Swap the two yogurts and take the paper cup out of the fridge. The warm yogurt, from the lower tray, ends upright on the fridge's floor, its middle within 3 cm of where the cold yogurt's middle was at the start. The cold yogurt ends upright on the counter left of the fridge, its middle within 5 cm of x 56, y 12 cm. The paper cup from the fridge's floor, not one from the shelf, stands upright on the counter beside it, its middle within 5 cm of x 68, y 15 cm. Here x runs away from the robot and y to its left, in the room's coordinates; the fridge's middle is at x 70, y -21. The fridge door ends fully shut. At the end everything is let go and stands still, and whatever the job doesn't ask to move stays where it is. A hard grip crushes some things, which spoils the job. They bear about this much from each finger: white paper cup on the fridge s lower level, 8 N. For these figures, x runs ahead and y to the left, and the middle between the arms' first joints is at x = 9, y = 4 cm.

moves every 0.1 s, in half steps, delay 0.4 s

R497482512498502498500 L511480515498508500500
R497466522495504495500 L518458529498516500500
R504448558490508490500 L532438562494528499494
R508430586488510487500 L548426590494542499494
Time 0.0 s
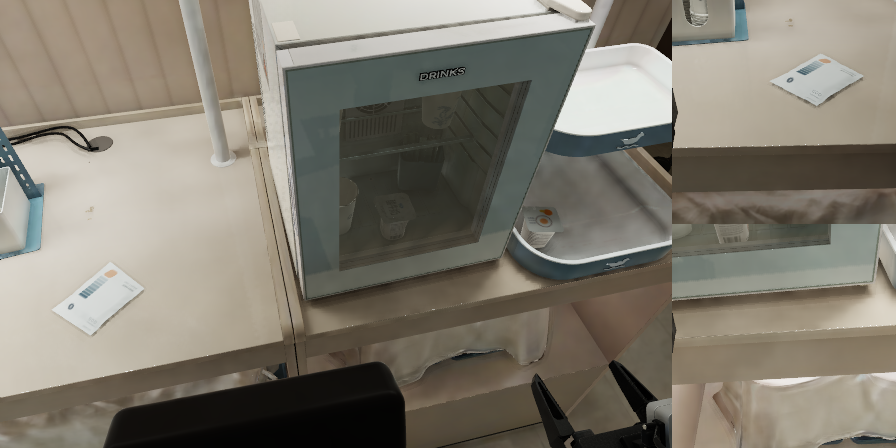C548 R567631313477504597597508523092 L407624276477500597597503523092

R518446614486506489500 L547438613488542497492
R541460630486510491500 L559448623488548497495
R582490639487518495500 L568456631490548498493
R591508638486512497500 L567462635492546498495
R605536621488512497500 L570466632495546497493
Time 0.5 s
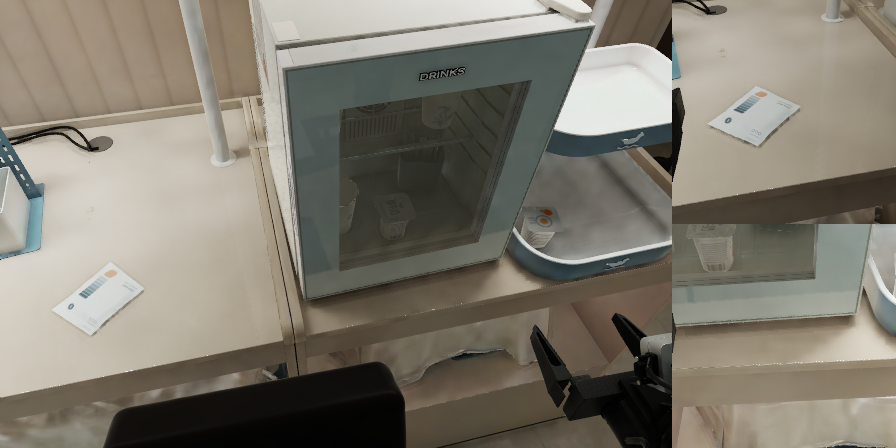C548 R566620322480509598598503520092 L414612286496500600600503504086

R608552605490512500500 L568466629498544498500
R609566581492510500500 L572464628500544498494
R608576566494508501500 L573464626500544498500
R591566542496508501500 L580470624502546498494
R566554525495506503500 L583478625504548499500
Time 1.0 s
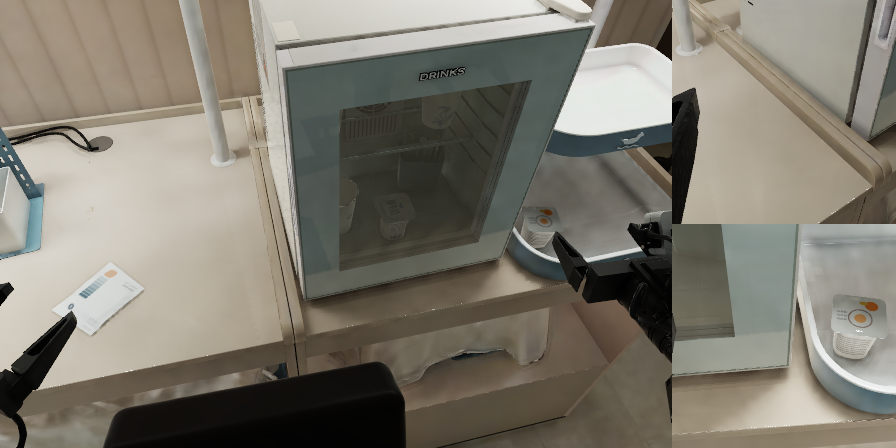C548 R580616352485517597599498516092 L430601315538506592593499462076

R535526510 L591498620502552498493
R518508504 L593514616502554498495
R506502499 L594538604502554500493
R506500499 L595556592502554500495
R504500499 L574556565502544500495
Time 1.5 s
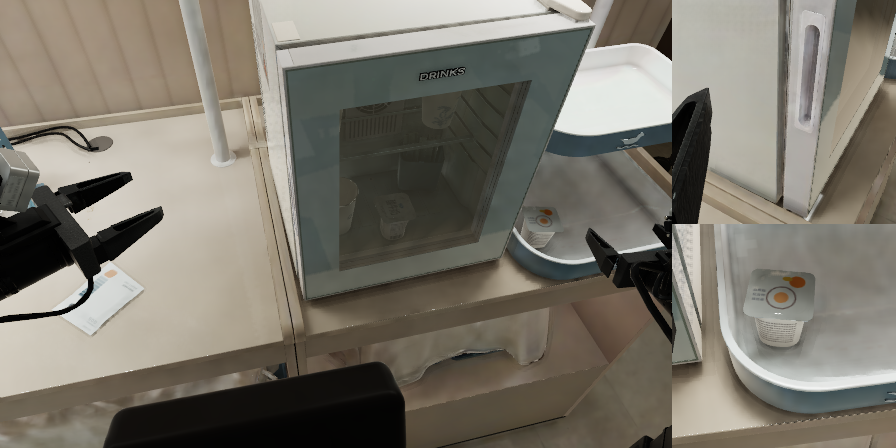C548 R601631366489521597599500511092 L450593344572504569569498428066

R504500499 L554550544504532501500
R504500499 L524524522504514501500
L508502510
L500492502
L500492502
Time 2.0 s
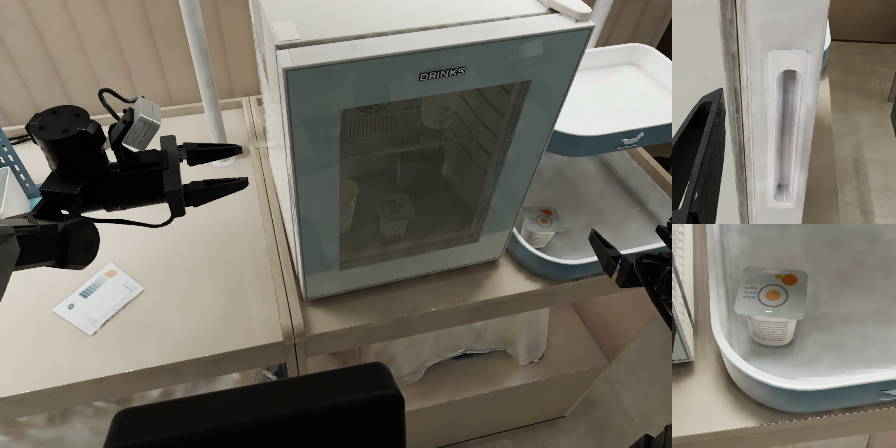C548 R602632366490521597599501510092 L472602366596504529529498404056

L500494502
L500494502
L500494500
hold
hold
hold
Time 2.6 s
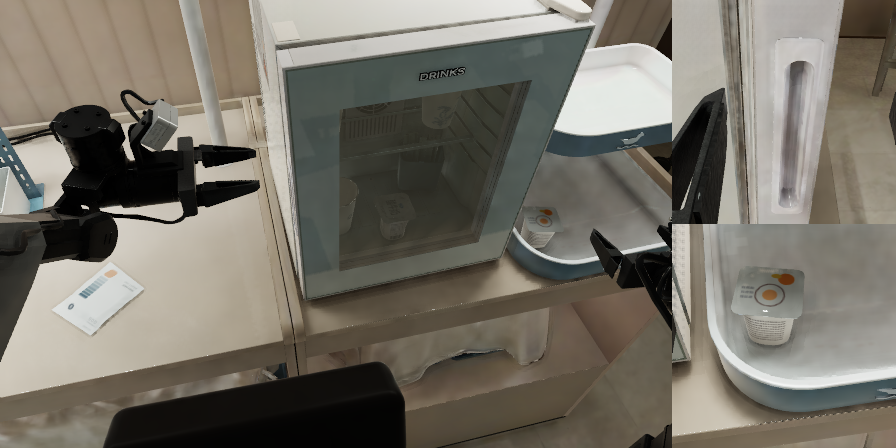C548 R603632366490521597600500510092 L475606368597504523523498403055

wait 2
R498516518498492498500 L521498507
R496532536495484497500 L543498511
R496564567486470499500 L555500512
R492582586482458498500 L552508513
R495592599480456496494 L536508512
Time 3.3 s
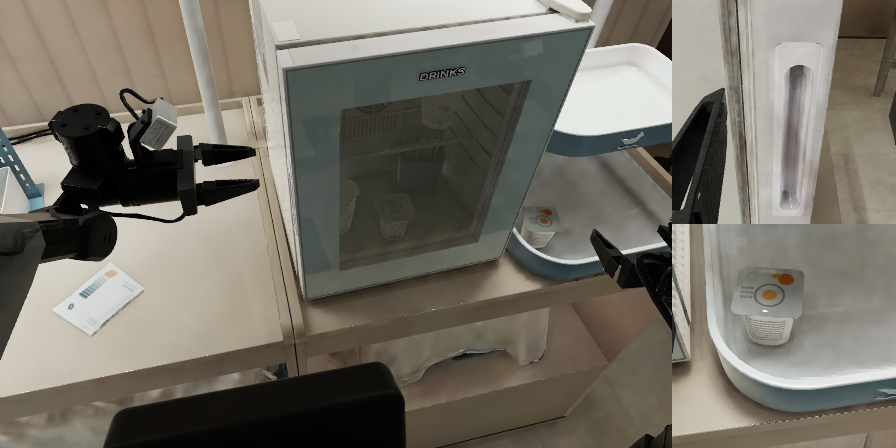C548 R603632367490521597599499511092 L476605368597504523523499403055

R494590601480456496494 L525506507
R495568581484466499495 L518506502
R497548561488476499500 L517508498
R496522530494488499500 L515508479
R497506514 L518508463
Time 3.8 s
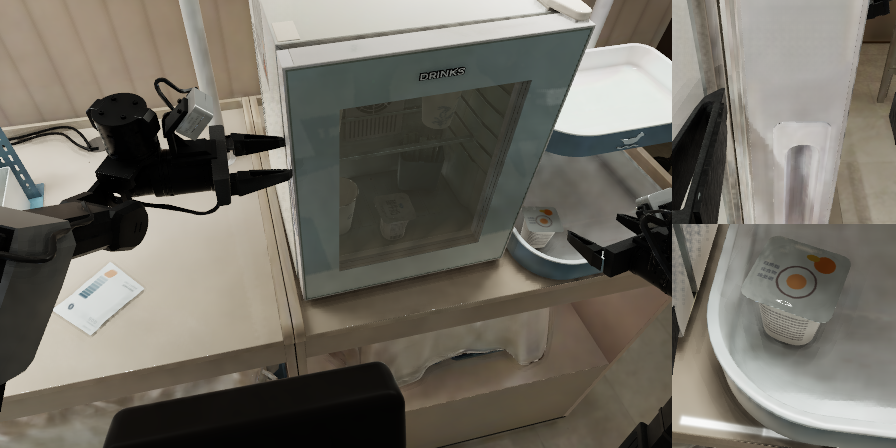C548 R602648384463533587591497540088 L486603371597503522522500403055

R496502501 L525508442
R496502499 L529504431
R496502499 L530504429
R496504499 L531504433
R496502499 L523504458
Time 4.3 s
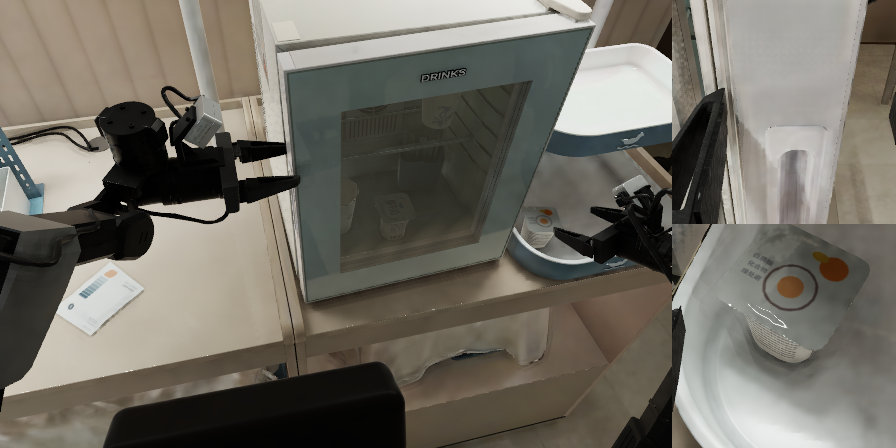C548 R602656394452539579585499553085 L488604369597503525525500403055

L516504481
L510500492
L510502494
L510504494
L511504494
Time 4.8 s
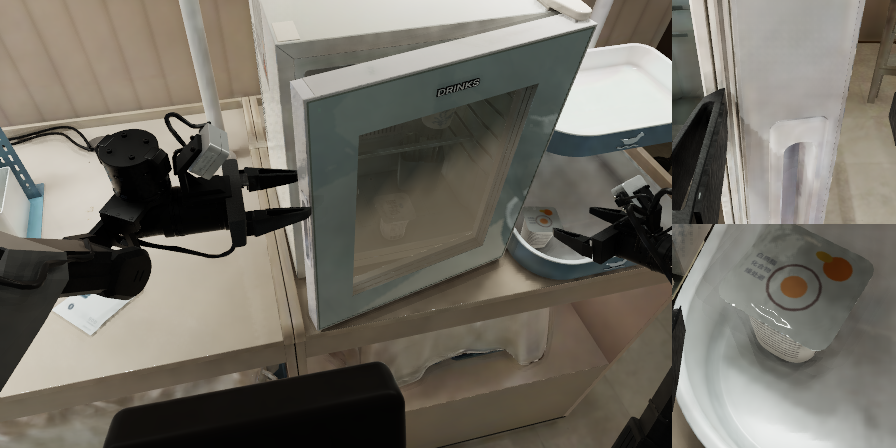C548 R601657394451539578585499553085 L492604355597504523524499403055

L510502494
L510500494
L510500494
L510502494
L510502494
L510502494
L510500494
R494524509495500497500 L510500494
R490548518487500493500 L510502494
R481566529485498493493 L510502494
R478568534485498493493 L510500494
R478554534491498496494 L510500494
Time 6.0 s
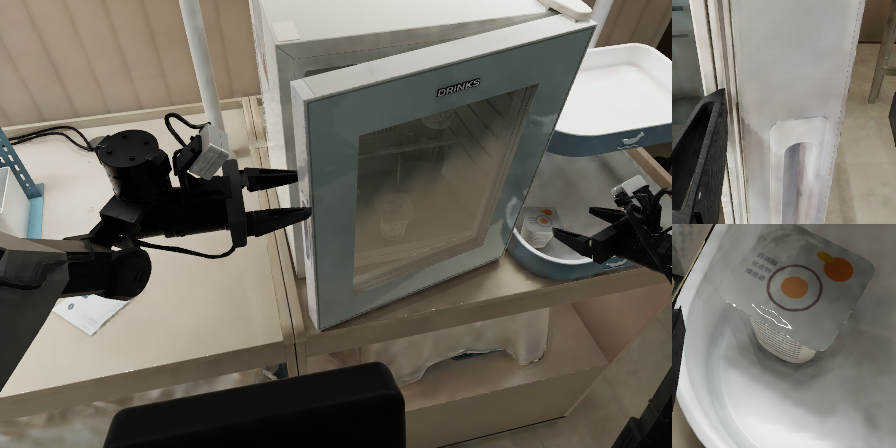C548 R601657394452539578585499553085 L492604355597504524524499403055

R478540534 L510502494
R483530533 L510502494
R483526531 L510500494
R490514518500502500492 L510500494
R495510505498502500492 L510500494
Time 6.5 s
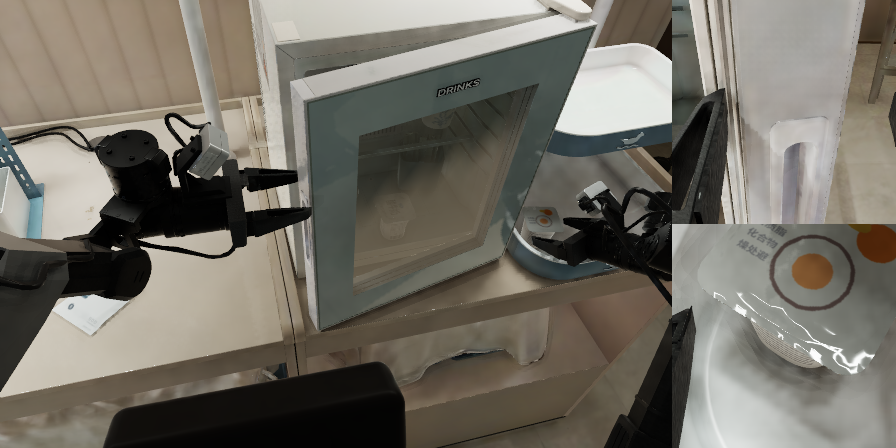C548 R597670400453550573584499554078 L492604355597504524524499403055

R500504500500502502484 L510502494
R502502500500500502484 L510502494
R502504498498500502484 L510500494
R502504498498502502484 L510500494
R500504498498502502484 L510502494
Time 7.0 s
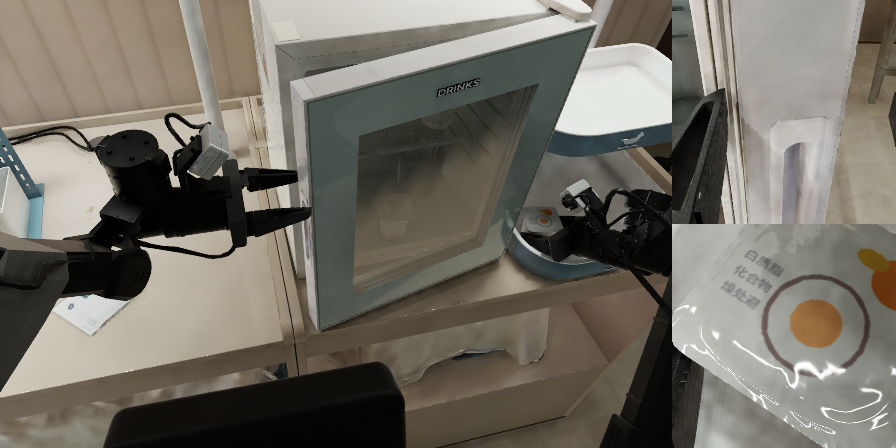C548 R594674405454550573584498554069 L492604355597504524524499403055

R500502500500500500492 L510502494
R500502498500500500492 L510500494
R500502500500500500492 L510500494
L510502494
L510502494
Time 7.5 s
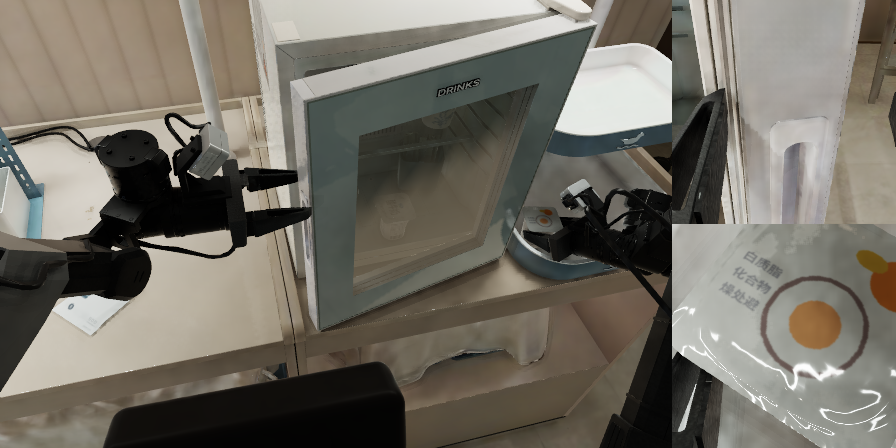C548 R594674405454550573584499554056 L492604355597504524524499403055

L510500494
L510500494
L510502494
L510502494
L510500494
L510500494
L510502494
L509502496
L510500494
L510500494
R503478497 L510500494
R504454493 L510500494
R509414479500506500490 L510502494
R518374475504510499490 L510502494
R526362448509526498490 L510500494
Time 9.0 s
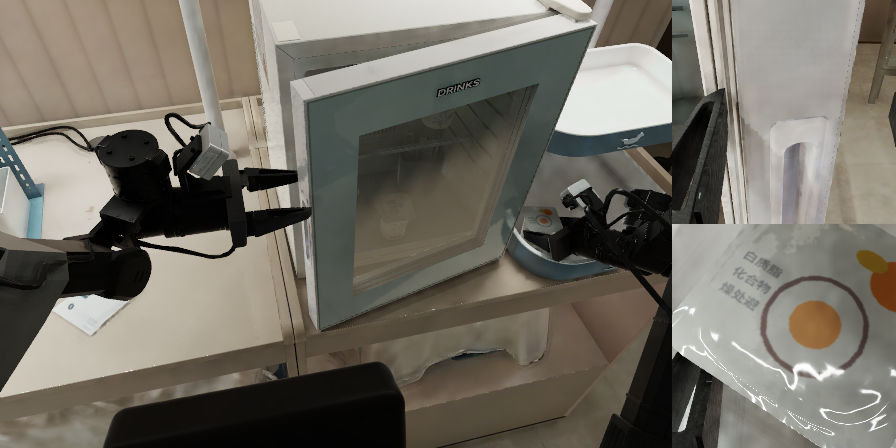C548 R594674405454549573584499554056 L492604355597504524524499403055

R533374423509540496490 L510500494
R528392398505546497490 L490500492500504500494
R527398395504548499490 L468500489500504500494
R511372433503544497490 L458502515498500500484
R496350472501542494490 L451500549498496500484
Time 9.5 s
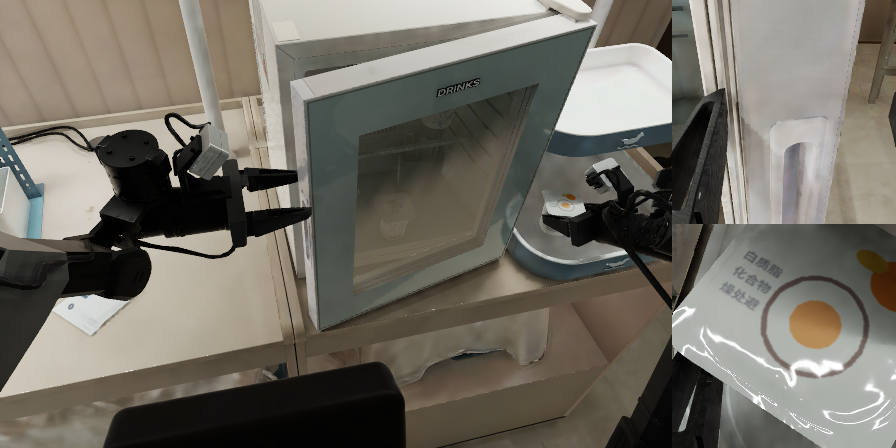C548 R597655397463551578591501542056 L492604355597504524524499403055

R480330488510536492490 L456498570500496500484
R476328478514532493490 L462508580498496502484
R475334464515526495490 L496508565498496500484
R474336462517520498490 L527504547498498500484
R470336457517514498490 L555502512498500500488
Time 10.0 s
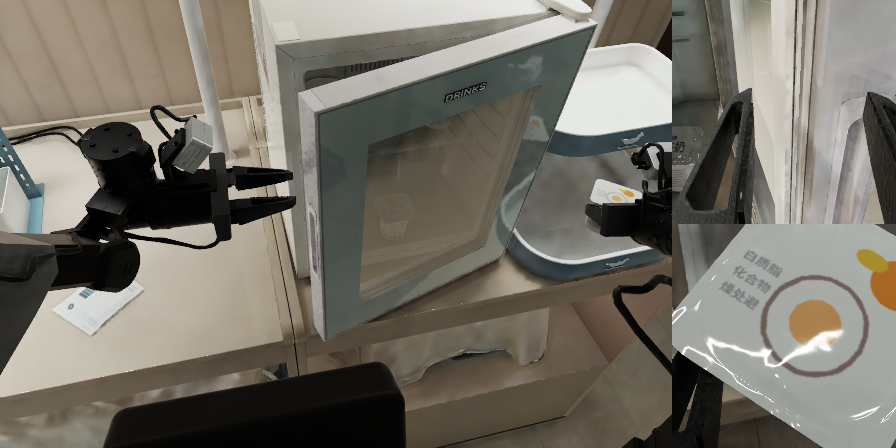C548 R602631380499556583600500501056 L487602358598503521521501402034

R467338454517510498490 L568500486498502500491
R462340449516502499490 L562500448498504500494
R459342444515496499490 L551498423498504500500
R460350430515494499490 L554494401498504500500
R458358419515492499490 L570492384498508500500
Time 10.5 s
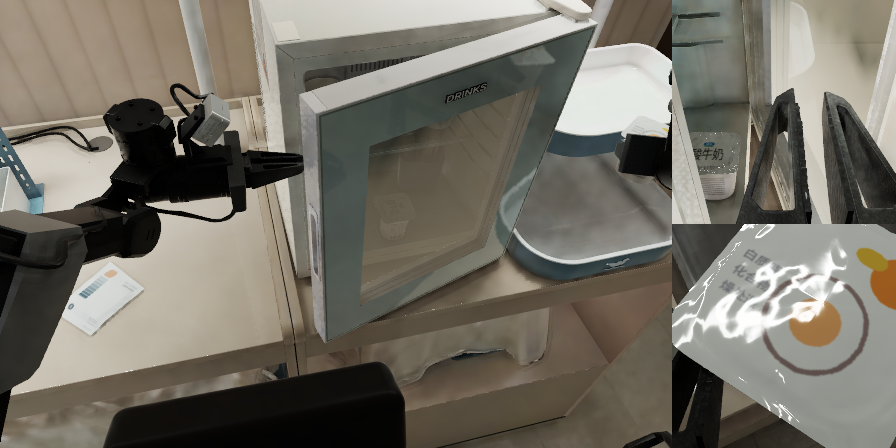C548 R597597371518551584598498479056 L492603368598503522522500402004

R447380413515484499490 L585494383498508500500
R435396412514476501490 L590498388498506502500
R405430428512460503490 L597498400498506502500
R380450447512448503490 L606496406498506500500
R362474456506440501490 L616498419500506500500
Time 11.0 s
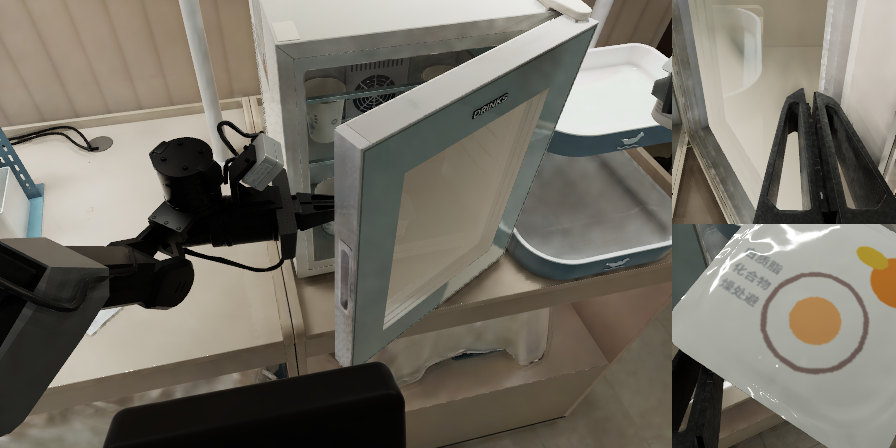C548 R589570358517548586598498481056 L507603350598503520520500402000

R358484457504436501490 L622498426500508500500
R360486447505434503490 L627498444500508500500
R365490434505434503490 L628504456498506502500
R376490422504434501490 L614504474
R388490410504436501490 L598502482500504500500
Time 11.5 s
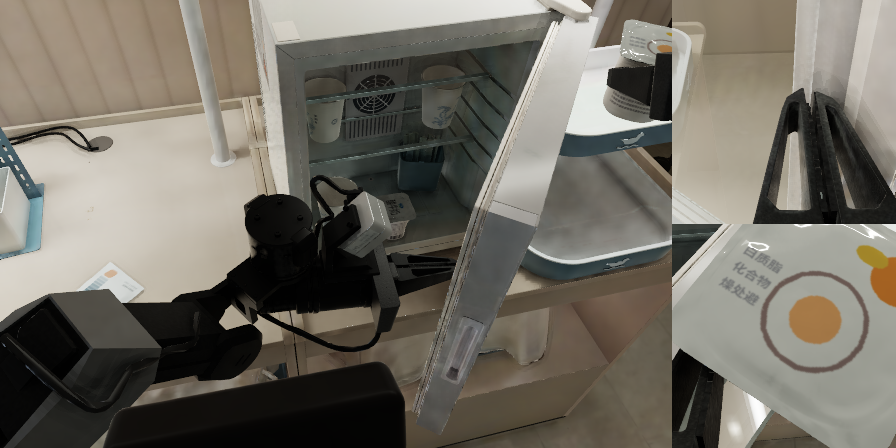C548 R561556342481544588598500521056 L535601324599503515515500401000

R420488423505452503490 L577502494
R446488439505464503490 L563502503
R477488464503480503490 L510502512500492500500
R496488483503492503490 L464504517500486500500
R504488493 L411504524500474502500
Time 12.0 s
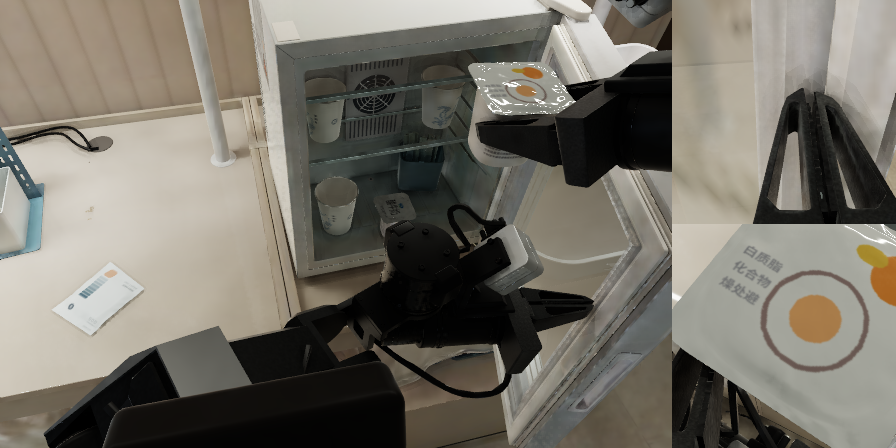C548 R532557328442545568576501565056 L561601314599504510510499401000

R503488495 L379494531500466500500
R503488495 L359498537500458500514
R503488495 L355508538498456502506
R503490497 L358516543498450502511
R503494497 L360514550500444500508
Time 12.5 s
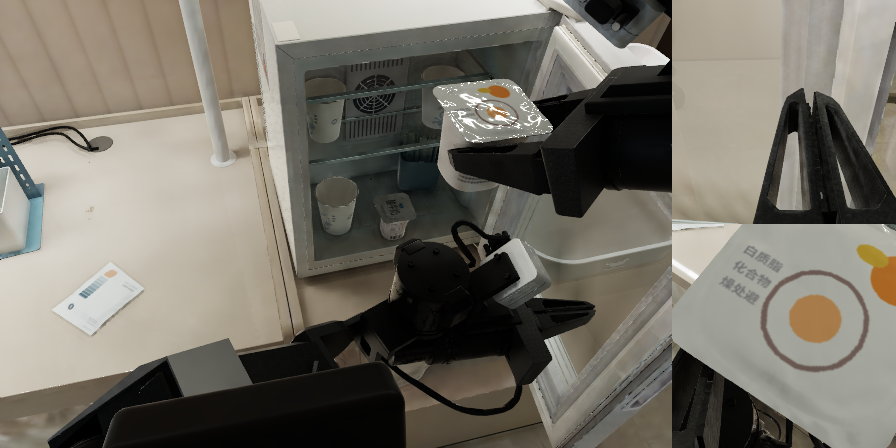C548 R525556321432544558565501576056 L563603314598504518518499402000

R503494497 L378514551500440500528
L394516555498440500522
L410516554500442500535
L418516558500440500525
L425516555500442498535
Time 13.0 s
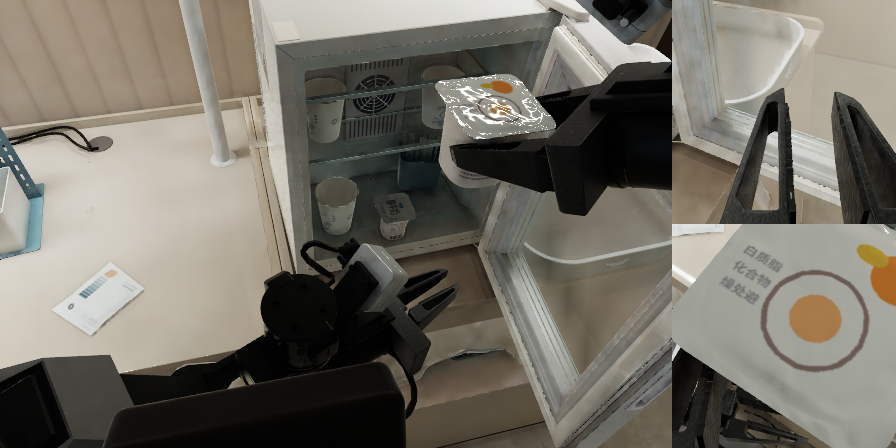C548 R526555321432543559565500576056 L530603323583502556556500417014

L429516552502446498524
L446518541500458500522
L460514532500470500511
L477504520500484500506
L489506512
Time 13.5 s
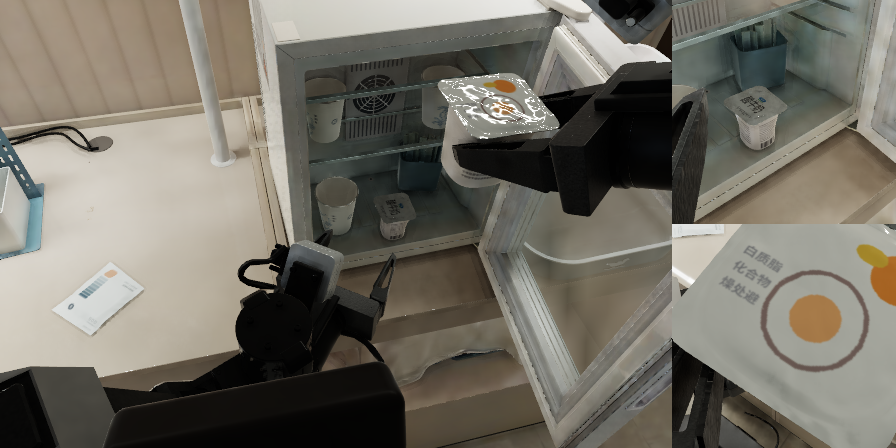C548 R526555321431543559565500576056 L506605338538500592592500462074

L492504510
L490504508
L490504508
L490504508
L492502507
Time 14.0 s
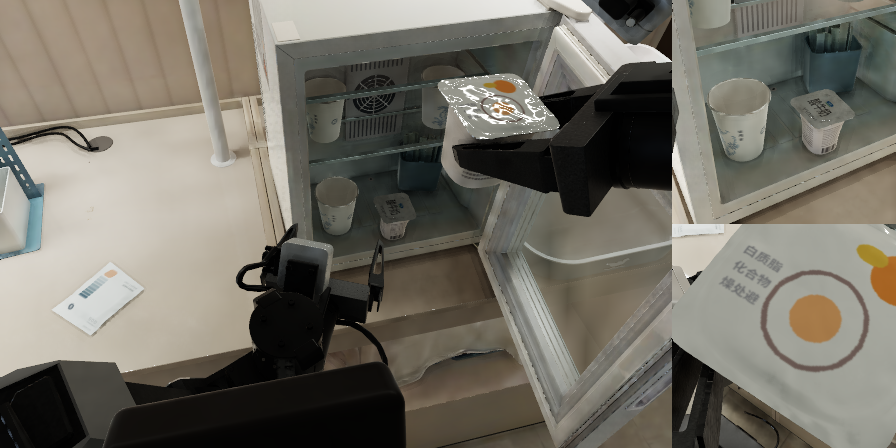C548 R526555321431543559565500576056 L501607342523499597597500477091

L495504505
L497502503
hold
hold
hold
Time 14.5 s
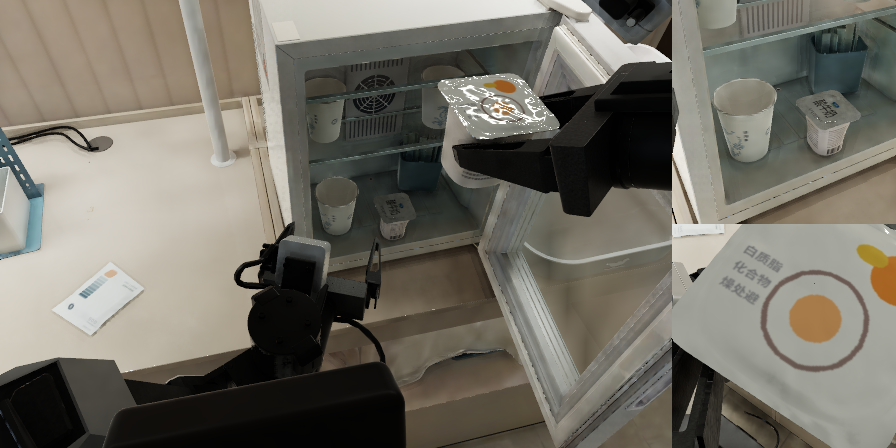C548 R526555321431543559565500576056 L500607342522499598598500478091

R486512515500502500490 L479500493498502500500
R473524529498504498490 L458502487496504499500
R452556551495510497490 L417500476496508501500
R437576564493512496490 L392492468496510501500
R433604563491512494490 L369496463494508501500
R438616558491514494490 L365498462494508501500
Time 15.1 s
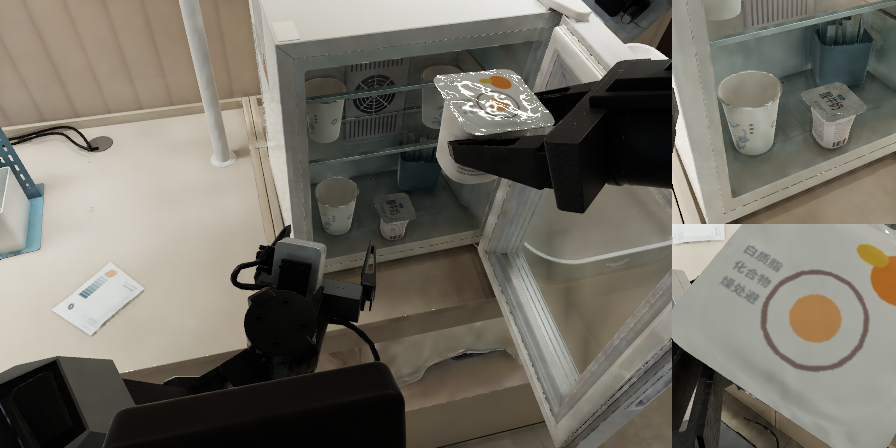C548 R524555322431541560565500576056 L498609342522502598598501478091

R449628548491514494490 L362502466493508503500
R455634539493514494490 L361504470493506503500
R466638536493516494490 L359508480493506503500
R472640535495518497490 L357514487493504503500
R481640539495522497490 L354522501493500503500
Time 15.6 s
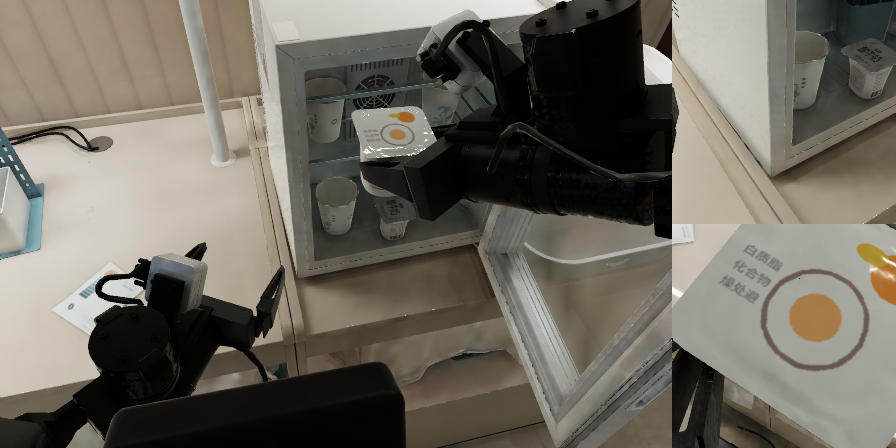C548 R510575336439545565573500569056 L472610335532508594595500468091

R487642540495524497490 L357526508493500503500
R494640546495526495490 L362528515491500504500
R497638551495528495490 L365534520491498504500
R504634558495532497490 L393526520493496503500
R509630563496534499490 L421520516496496501500
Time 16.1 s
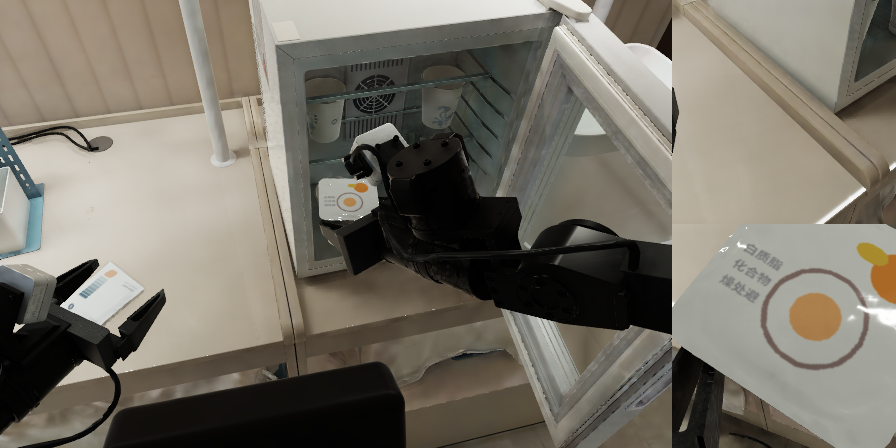C548 R502605346451548572583501556056 L440613331541515590591499458091

R521628564498536500490 L464506506
R528630561500536498490 L485502503
R538628551500534498490
R546628543500534498490
R532612532498522500490
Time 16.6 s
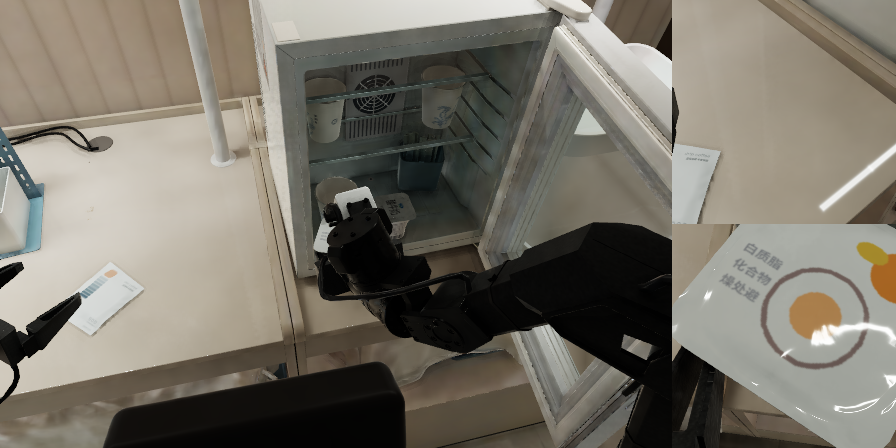C548 R502636360471550581594501533056 L416619334542520589591499458091

R511592523498508500490
R502570517
R503558513
R505542507
R505528503
